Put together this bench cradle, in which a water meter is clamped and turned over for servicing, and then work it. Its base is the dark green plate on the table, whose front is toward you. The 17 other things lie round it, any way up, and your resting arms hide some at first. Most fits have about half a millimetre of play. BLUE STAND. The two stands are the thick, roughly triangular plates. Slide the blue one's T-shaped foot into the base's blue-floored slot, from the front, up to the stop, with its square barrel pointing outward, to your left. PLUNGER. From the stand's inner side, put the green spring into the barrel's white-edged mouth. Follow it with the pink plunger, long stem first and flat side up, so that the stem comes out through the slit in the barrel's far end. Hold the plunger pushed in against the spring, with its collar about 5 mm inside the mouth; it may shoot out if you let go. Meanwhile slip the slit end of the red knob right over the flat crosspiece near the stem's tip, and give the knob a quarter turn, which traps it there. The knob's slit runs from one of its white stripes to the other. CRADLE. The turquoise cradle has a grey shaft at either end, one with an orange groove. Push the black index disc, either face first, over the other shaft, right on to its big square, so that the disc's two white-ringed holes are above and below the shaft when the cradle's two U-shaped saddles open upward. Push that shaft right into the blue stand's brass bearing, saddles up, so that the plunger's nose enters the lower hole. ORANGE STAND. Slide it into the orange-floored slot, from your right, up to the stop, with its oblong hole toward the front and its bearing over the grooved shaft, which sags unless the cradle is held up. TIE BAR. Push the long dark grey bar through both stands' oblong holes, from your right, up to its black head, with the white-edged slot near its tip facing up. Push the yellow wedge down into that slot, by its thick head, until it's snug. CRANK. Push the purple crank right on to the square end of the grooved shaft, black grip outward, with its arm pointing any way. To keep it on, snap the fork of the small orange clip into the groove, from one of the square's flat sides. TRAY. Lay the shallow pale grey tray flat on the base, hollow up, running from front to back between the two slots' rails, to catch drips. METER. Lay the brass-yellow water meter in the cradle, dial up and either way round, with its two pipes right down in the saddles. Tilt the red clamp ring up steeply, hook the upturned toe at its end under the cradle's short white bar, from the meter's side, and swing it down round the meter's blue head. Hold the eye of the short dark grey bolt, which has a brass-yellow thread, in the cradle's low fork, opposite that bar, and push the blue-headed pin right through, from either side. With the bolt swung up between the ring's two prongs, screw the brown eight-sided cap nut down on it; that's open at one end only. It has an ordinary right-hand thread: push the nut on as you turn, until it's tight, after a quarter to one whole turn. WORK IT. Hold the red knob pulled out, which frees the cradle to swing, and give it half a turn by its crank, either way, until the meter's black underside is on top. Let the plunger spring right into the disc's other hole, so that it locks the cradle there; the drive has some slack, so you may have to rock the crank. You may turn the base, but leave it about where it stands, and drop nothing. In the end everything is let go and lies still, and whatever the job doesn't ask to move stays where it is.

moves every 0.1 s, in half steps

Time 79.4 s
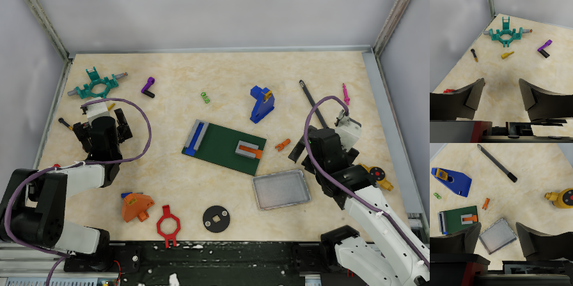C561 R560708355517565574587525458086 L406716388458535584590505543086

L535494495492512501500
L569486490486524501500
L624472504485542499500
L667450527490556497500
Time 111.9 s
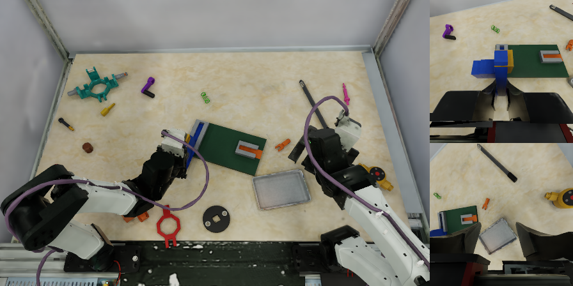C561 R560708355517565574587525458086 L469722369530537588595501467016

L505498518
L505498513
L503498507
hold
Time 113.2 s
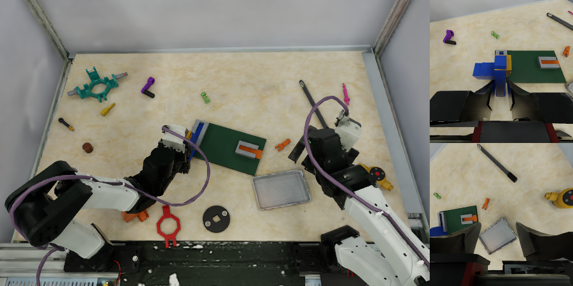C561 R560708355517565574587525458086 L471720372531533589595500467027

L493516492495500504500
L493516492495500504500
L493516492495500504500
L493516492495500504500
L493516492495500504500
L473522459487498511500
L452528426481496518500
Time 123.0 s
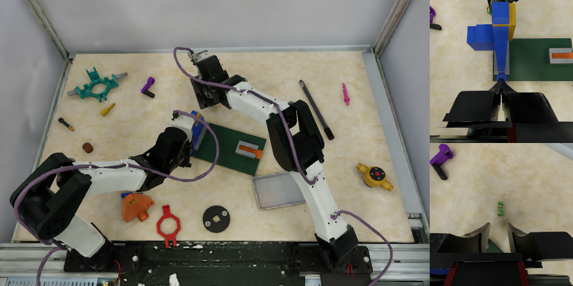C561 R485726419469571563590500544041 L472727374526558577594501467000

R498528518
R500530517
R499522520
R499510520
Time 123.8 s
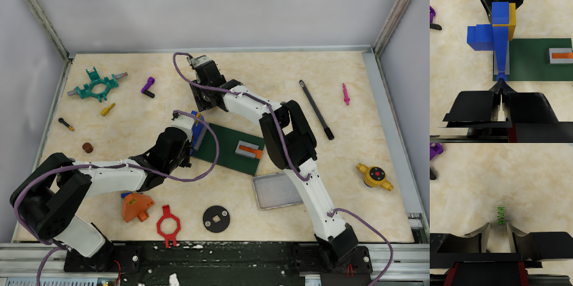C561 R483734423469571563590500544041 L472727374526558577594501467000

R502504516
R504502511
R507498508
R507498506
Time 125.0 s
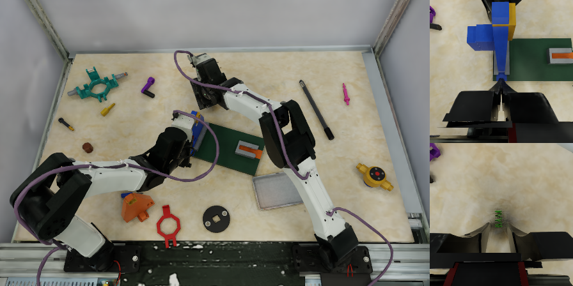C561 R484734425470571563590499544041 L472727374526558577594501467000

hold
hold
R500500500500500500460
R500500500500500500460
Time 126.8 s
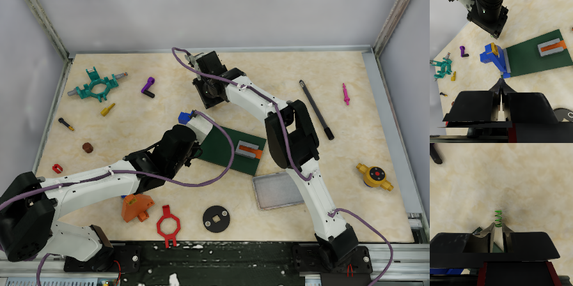C561 R486725416466580550583501555016 L475706370524551582578540452000

R522288408493438522490 L529514508545538599500
R520300398496428527490 L531572509540532592500
R526366372493420533490 L521598505527524569500
R530432351489416532490 L506608493515516550500
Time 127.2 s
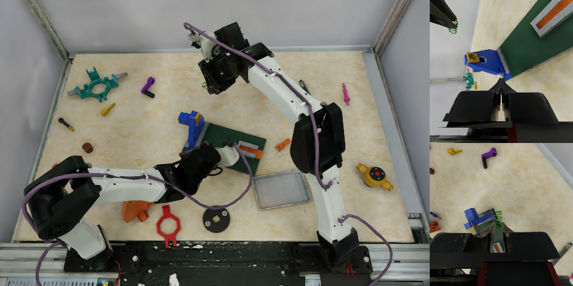C561 R490698405443574536563511577016 L480721369518551584542573447000

R524520347480426531490 L499556498510506526500
R511564367480438531490 L504508505512502508500
R486580403482456524490 L507480508511498500500
R466576434486468520490 L507476506510498498500
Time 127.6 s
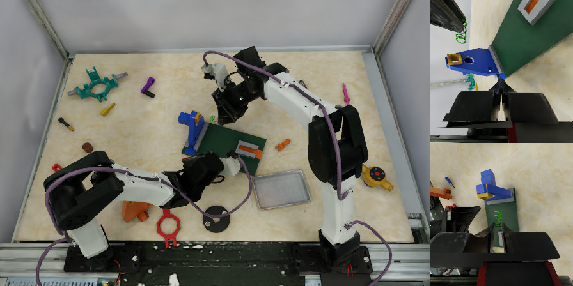C561 R495710385431572509540528587016 L480727368517551585536577447000

R446530476498480518490 L501482502507498502500
R435512497501486514490 L503484501507498502500
R445508498500490511490 L502486499
R461500498499492509490 L501490502
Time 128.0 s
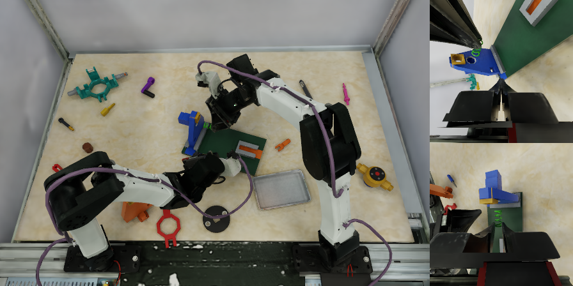C561 R490715384429570504534530589016 L480726368516549586535579449000

R475486501501496508490 L501492502
R482480503502498510490 L501494502
R482480503501498508490 L501494502
R483484500501498508490 L503496501
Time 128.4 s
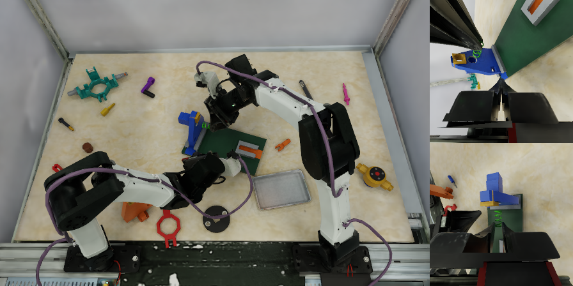C561 R489715384428569504533529590016 L480725368515548586535579450000

R485484499500498506490 L503496501
R489490498 L503496501
R490494497 L503496501
R495498498 L503496501
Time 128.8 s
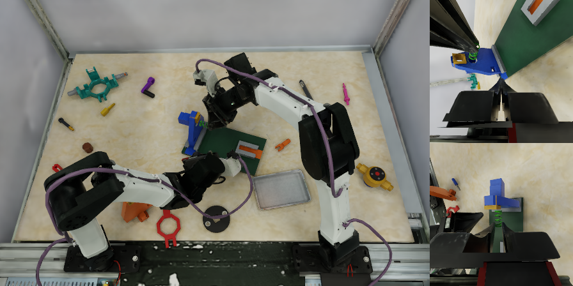C561 R487713384426567504532530590016 L480725368515548586535579450000

L503496501
L503496501
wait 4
R496504501
R491504504
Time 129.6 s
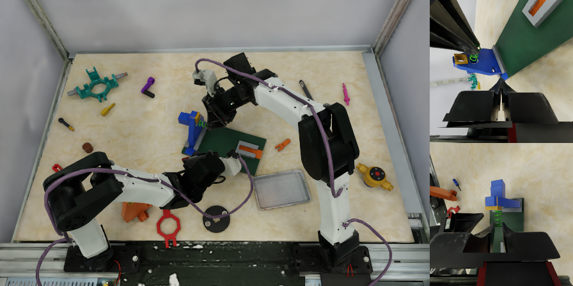C561 R487713384426567504532530590017 L480725369516548587535579450000

R491504504
R494504502
R498504501
hold
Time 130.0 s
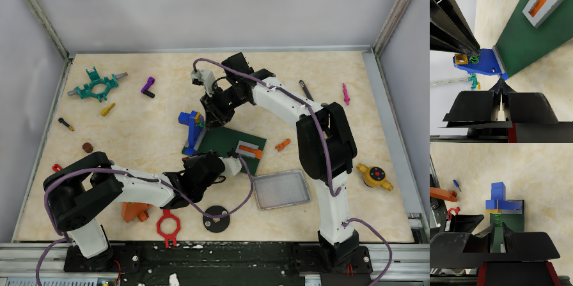C561 R485713385426567503531531590017 L480725369516548587535579450000

hold
R503504501
R503504501
hold
hold
hold
hold
R503502503
R503502503
R503502503
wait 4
R501498504
hold
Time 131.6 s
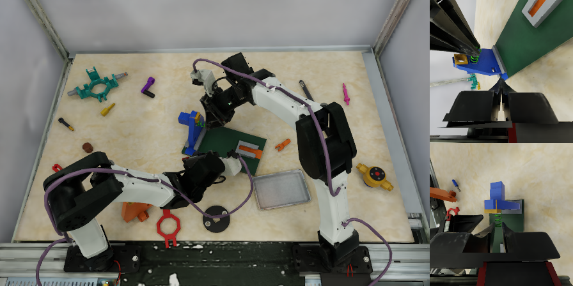C561 R485713385426567504532530590017 L480725369516548586535579450000

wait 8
R497502497
R493500498
R489500500
R487500501
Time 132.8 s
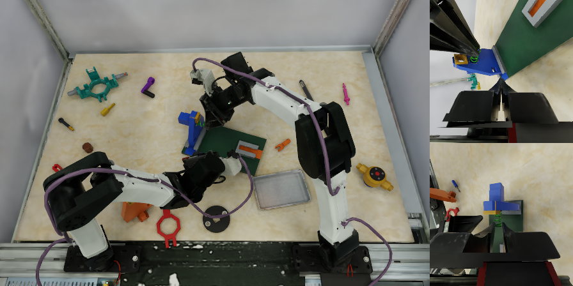C561 R485713386426567504532530590017 L480725369516548586535579450000

R485498499
R482498498
R478498500
R477498502
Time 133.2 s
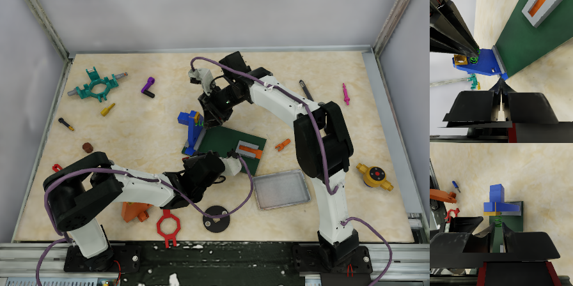C561 R484713386426567503532531590017 L480725369516548586535579450000

R474498506
R472500506
R478500504
R486500501
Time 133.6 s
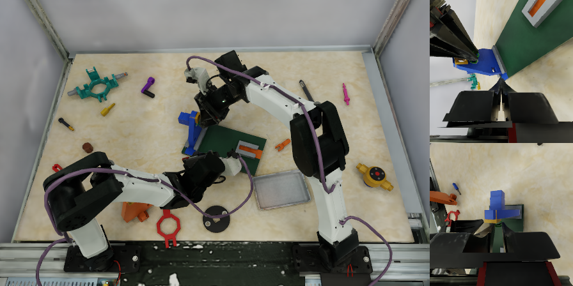C561 R482713387426567503531531590017 L480725369516548586535579450000

R490500502
R490500502
R490500502
R490500502
R492500501
R492500501
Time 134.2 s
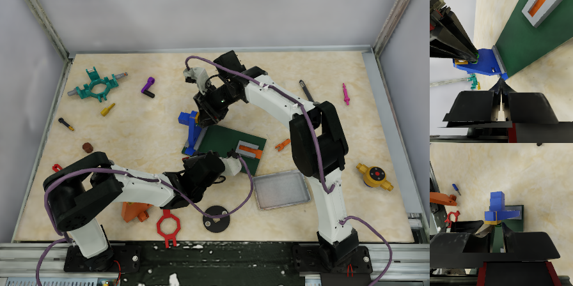C561 R481713387426568503532530590017 L480725369516548586535579450000

R494500500
hold
hold
hold
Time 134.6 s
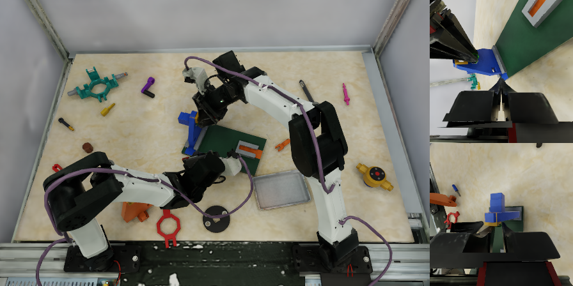C561 R480713387426567504532530590017 L480725369516548586535579450000

hold
R501500497498498501514
R501500497498498501510
R501500497498498501509
hold
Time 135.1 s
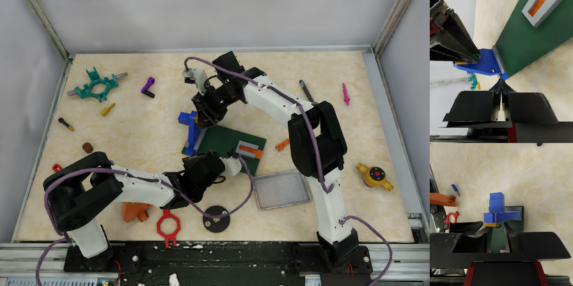C561 R480714387426568504532530590026 L480725369516548586535579450000

R501494497
R499494498
R501494497
R501496497
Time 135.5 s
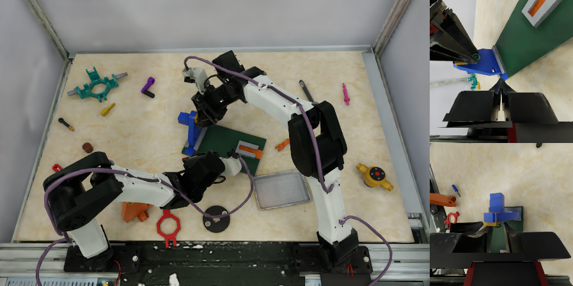C561 R480713387426567504532530590026 L480725369516548586535579450000

R521470494493506503500
R539442496486514508500
R545426504465546520500
R542410514447576534500
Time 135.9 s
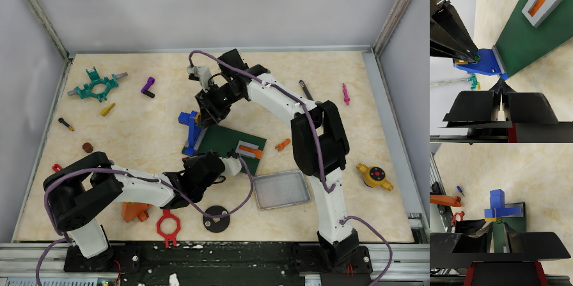C561 R483711386425566503539540583026 L480725369516548586535579450000

R537420513436594544490
R525444510428596552490
R514470508425592557486
R509484512422588560492
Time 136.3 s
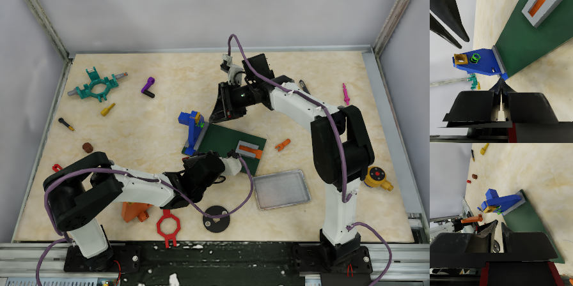C561 R490708386419556517558572539012 L480725369516548586535579450000

R504492511429580560493
R502490512435572559500
R494496513453556546500
R485506510469540531500
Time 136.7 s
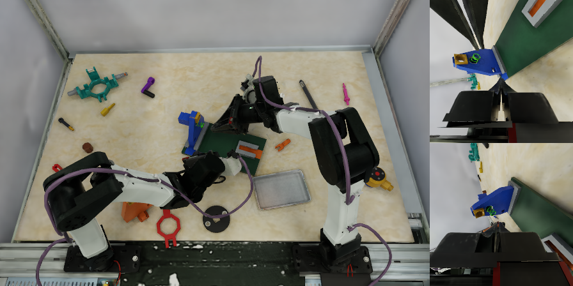C561 R490715384416547526547588492005 L480725369516548586535579450000

R472494517488524520500
R467496521500514511500
R462506519501508504500
R463506521503508501500
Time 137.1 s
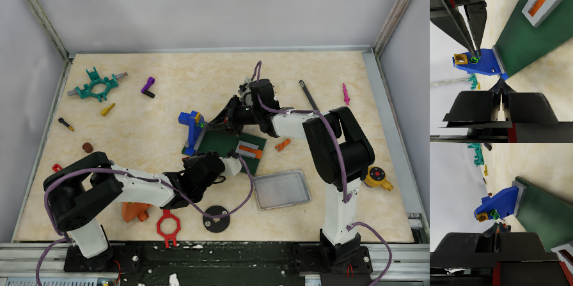C561 R486715384414544527541590485005 L480725369516548586535579450000

R466496528507508502500
R471488531511508502500
R481488529511508502500
R490492525509508501500
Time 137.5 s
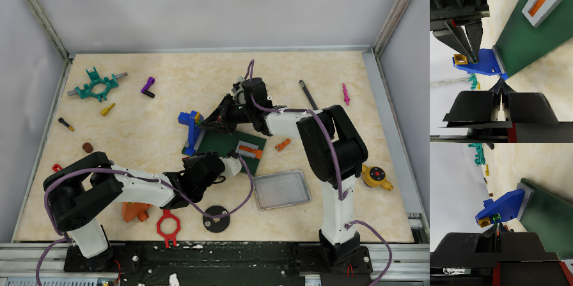C561 R481714385414543527541590486005 L480725369516548586535579450000

R495496521508510499500
R497496520508510499500
R499498520508510499500
R499496520508508499500
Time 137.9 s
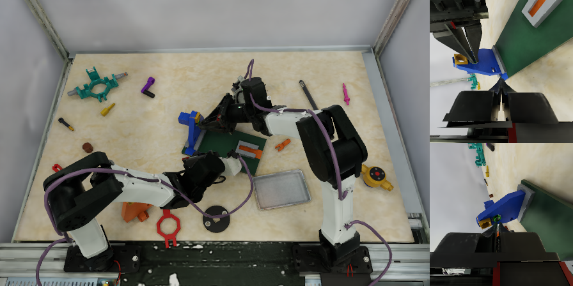C561 R481714386414543529541590486005 L480725369516548586535579450000

R499496515507506502500
R500498511504504500500
R498498507
hold
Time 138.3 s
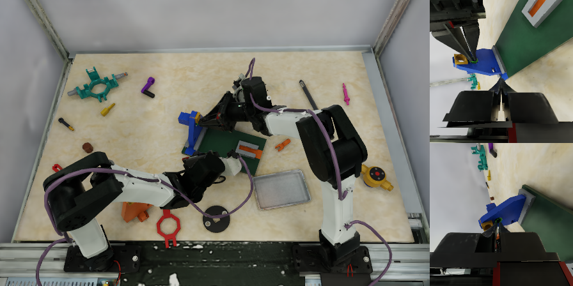C561 R481714388415542532540591487005 L480725369516548586535579450000

hold
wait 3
R524500491503498497500
R549498483509496495500
R599494496523502482500
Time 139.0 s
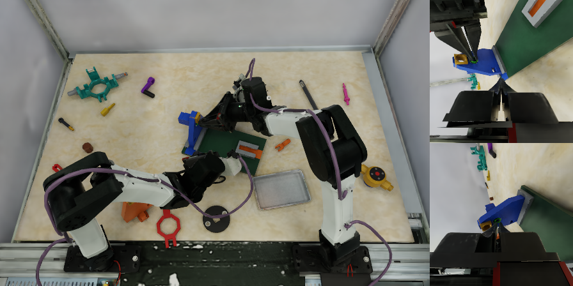C561 R483715388416543532542590489005 L480725369516548586535579450000

R646486506539508472500
R683476524551516461500
R695476534557518454500
R696496529554518447521
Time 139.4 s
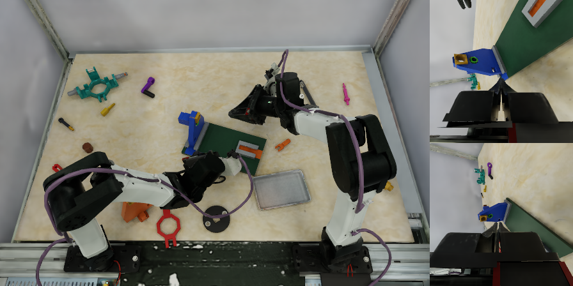C561 R508709395426544551554584505007 L480725369516548586535579450000

R695518523546518441521
R696534514537518436533
R696534512534520433518
R697530510531518430530
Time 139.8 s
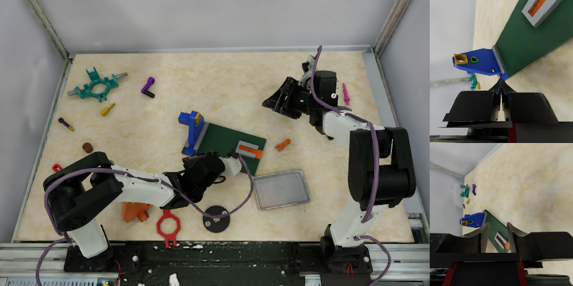C561 R537710401447548570575565512045 L480725369516548586535579450000

R696526508528518429518
R697528505521518427531
R698532501517518427519
R695534495510518425522
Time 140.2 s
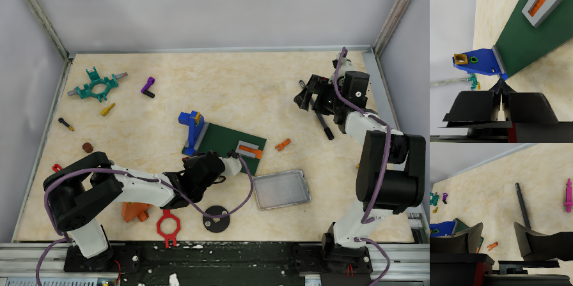C561 R567712406472551581592537508079 L480725369516548586535579450000

R695534495505518425509
R684538498499518432506
R672542502495518438500
R630544508495514455500
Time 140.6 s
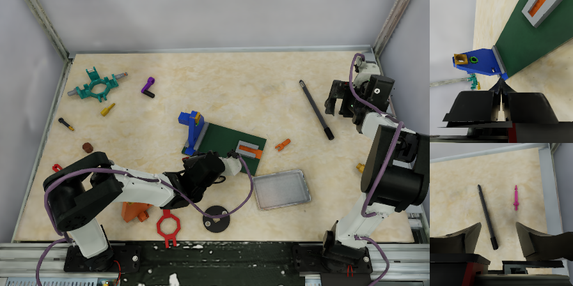C561 R592718406496556582600509498086 L480725369516548586535579450000

R594538511497510469500
R555520509499504481500
R533504509502502489500
R521490505505502492500
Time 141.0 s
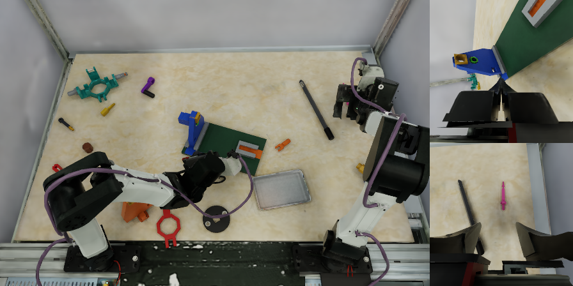C561 R599723407502559581600502496086 L480725369516548586535579450000

R520486503506502493500
R518488502504502494500
R517492500502502495500
R514492499
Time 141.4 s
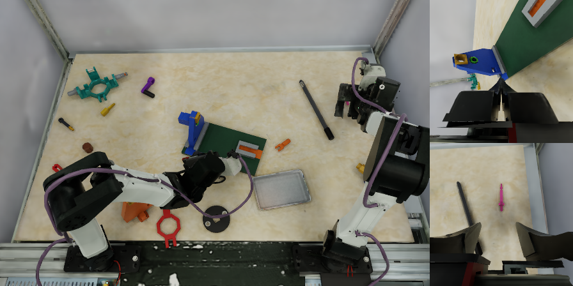C561 R601723407504558582600500495086 L480725369516548586535579450000

R508492499
R504492500
R501492502
R501494502
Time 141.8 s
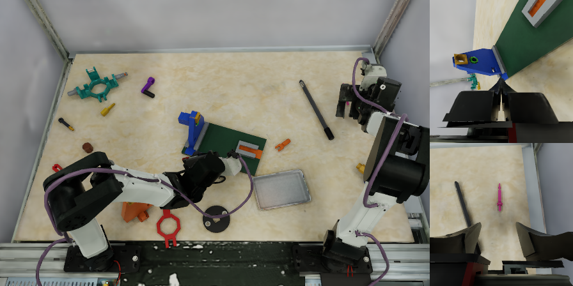C561 R602723407505558582600499495086 L480725369516548586535579450000

R501494502
R500494500
R500494500
R500494500
R500494500
R500494500
R498494501
R498494501
R500494500
R500498500
hold
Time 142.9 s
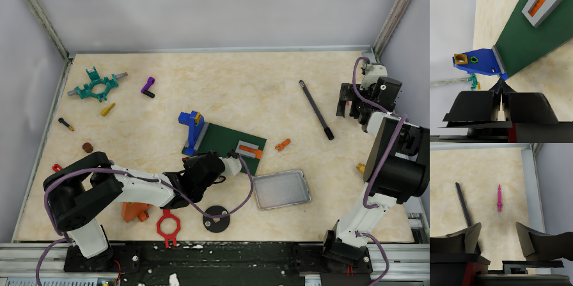C561 R602722407505557582600499495086 L480725369516548586535579450000

hold
hold
R503518518506500498460
R506532532510500498460
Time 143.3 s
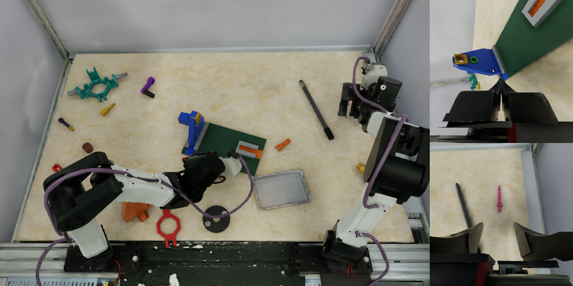C561 R602721408505555583600498495062 L480725369516548586535579450000

R506540538512500498461
R502562533503500501484
R497562525497498503489
R496552523
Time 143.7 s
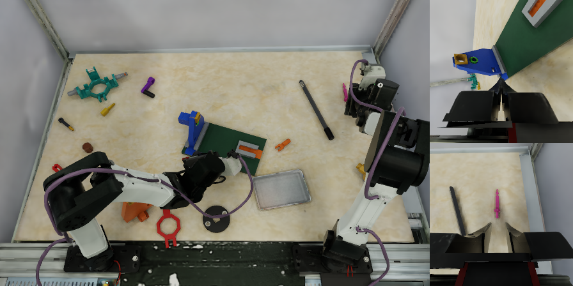C561 R604726412506552585600497495033 L480725369516548586535579450000

R496544519495500504500
R494540511495500504500
R491542510493500505500
R489542511493500505500
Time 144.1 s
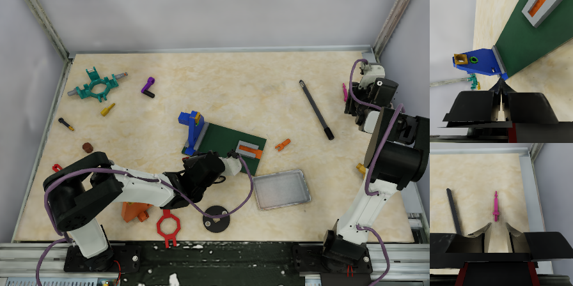C561 R605727415506552585600497495033 L480725369516548586535579450000

R490544513493500505500
R488546513493500505500
R485546512493498505500
R486542508493500505500
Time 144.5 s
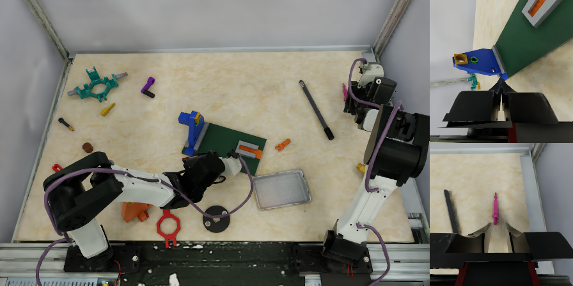C561 R605729417506552585600497495033 L480725369516548586535579450000

R486538503493500505500
R487534499493500505500
R487534499493500505500
R487534499493500505500
R487534499493500505500
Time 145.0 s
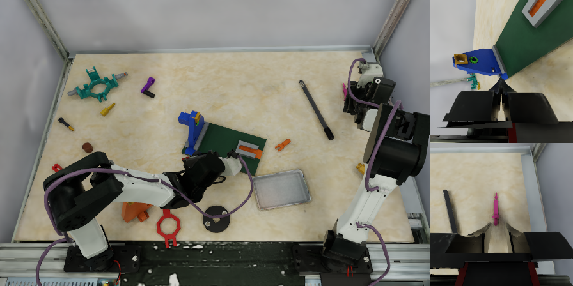C561 R604730417506552585600497495033 L480725369516548586535579450000

R487532499493500505500
R491522499495500504500
R497508499
hold
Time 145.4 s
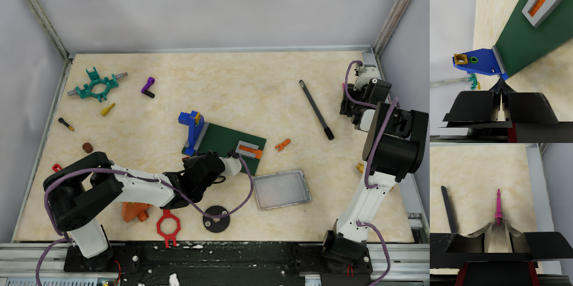C561 R603734417504554584600499496033 L480725369516548586535579450000

hold
hold
R501502497500500500468
R501502497500500500468
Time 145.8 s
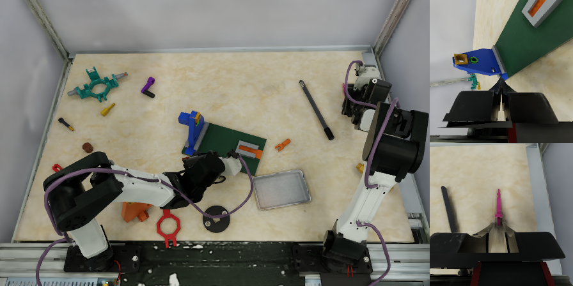C561 R603734417504554584600499495014 L480725369516548586535579450000

R501502497500500500480
R501502497500500500495
R501502497500500500495
R501502497500500500495
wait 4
R482478488496496500495 L472492505489498498500
R465454475492492501495 L446484510477496496500
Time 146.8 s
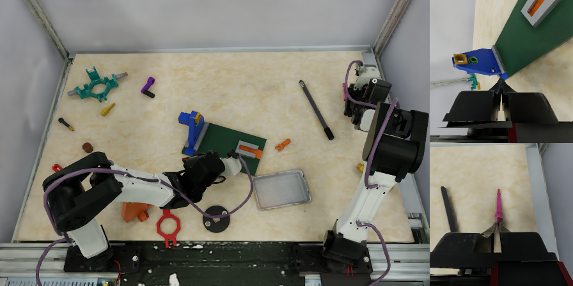C561 R603733417504554584600499495007 L479724369516549586535578448000

R422432453492480501495 L408472529469490486500
R380412435496470500495 L381464546467484476500
R347416415497462499495 L363476545467480470514
R332436404496456500495 L361490534466482468505
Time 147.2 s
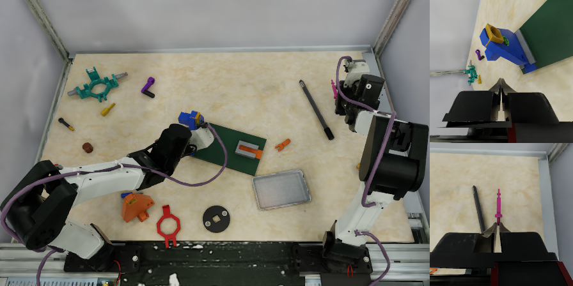C561 R587720410495553585600498507007 L459714379512555583552568448004

R334460393492456501495 L361502517467484465513
R338474387490456502495 L361508507470484462505
R349480387489458500495 L362512491475484458523
R357480390491460499495 L365514479478484455515
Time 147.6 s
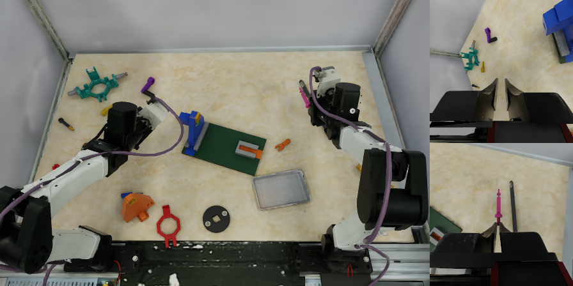C561 R562713397477553582596499528007 L432709385508559581571553455021

R387486407493466498495 L375518465484486453524
R414496422495472498495 L383516457489488450514
R456508446493484498495 L396518448496488452523
R481516462490492497495 L405516442501490452514
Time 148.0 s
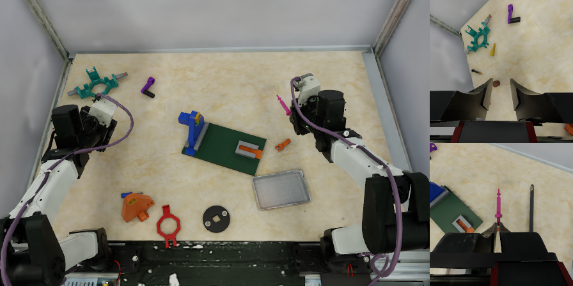C561 R549709389466552579592499540007 L406708380505557582587537469048

R494516472490496497495 L415516436508490454524
R497514475493496498495 L420514432512490454515
R498512477493496498495 L429514427518492459525
R497512480495498498495 L436510428525492460515
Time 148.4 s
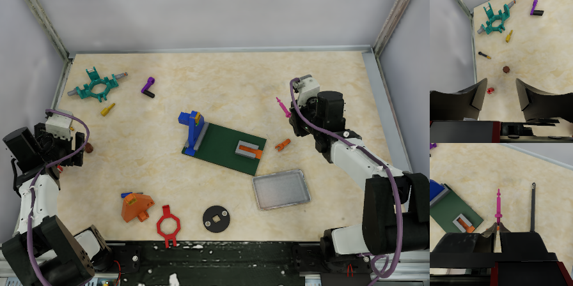C561 R549710387466553578592499540007 L386709369500551586597522487075

R497510482495498498495 L443508425533492468515
R497506486 L448508426539492474505
R500504494 L453516422542490482500
L454522419542488488500
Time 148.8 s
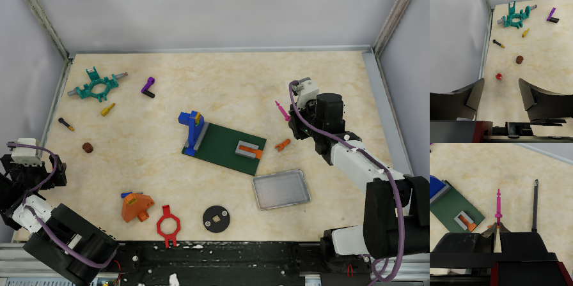C561 R548711385466555576591500541007 L372712354490538592599511507085

L477546436531490486500
L496564452521492481500
L516548481514502486500
L520522497512506491500
